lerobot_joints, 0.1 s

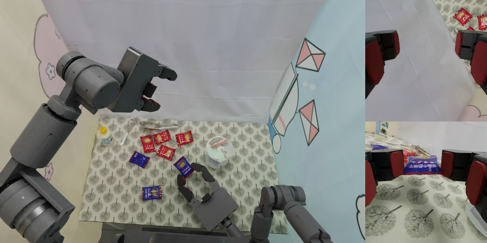R joints -43 98 90 86 -35 -113 -43, 413 7 82, 78 62 -11, 62 -72 29, 49. L joints -81 106 -122 46 -4 82 85, 574 116 535, 50 -29 -82, -65 50 -57, 106. Camera 37 11 1261, 49 3 -87, 6 -100 0
{"right_j1.pos": -42.6, "right_j2.pos": 98.1, "right_j3.pos": 89.9, "right_j4.pos": 85.8, "right_j5.pos": -35.1, "right_j6.pos": -113.1, "right_j7.pos": -43.3, "right_grip.pos": 47, "left_j1.pos": -80.6, "left_j2.pos": 106.0, "left_j3.pos": -122.1, "left_j4.pos": 46.2, "left_j5.pos": -3.9, "left_j6.pos": 81.6, "left_j7.pos": 85.2, "left_grip.pos": 100}

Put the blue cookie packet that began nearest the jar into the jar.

{"right_j1.pos": -35.8, "right_j2.pos": 98.8, "right_j3.pos": 91.3, "right_j4.pos": 89.9, "right_j5.pos": -34.5, "right_j6.pos": -109.7, "right_j7.pos": -51.8, "right_grip.pos": 36, "left_j1.pos": -80.9, "left_j2.pos": 106.1, "left_j3.pos": -122.3, "left_j4.pos": 46.5, "left_j5.pos": -4.1, "left_j6.pos": 81.3, "left_j7.pos": 85.0, "left_grip.pos": 100}
